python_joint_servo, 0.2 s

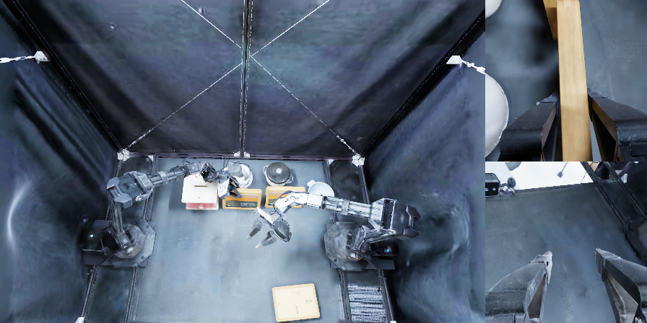R joints -20 -8 29 73 58 -131, -33 -46 239, -62 65 -43, 47 75 46, 39. L joints 40 19 14 117 -47 -105, 201 4 101, -25 -72 -65, -94 2 33, 21. Camera -215 15 1235, 45 -2 -89, 1 -100 2
right.servo_j([-0.350, -0.139, 0.500, 1.270, 1.014, -2.294])
right.gripper.move(0.039)
left.servo_j([0.705, 0.333, 0.245, 2.039, -0.812, -1.840])
left.gripper.move(0.021)

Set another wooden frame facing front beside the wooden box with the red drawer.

right.gripper.move(0.040)
left.servo_j([0.713, 0.352, 0.230, 2.034, -0.812, -1.834])
left.gripper.move(0.007)
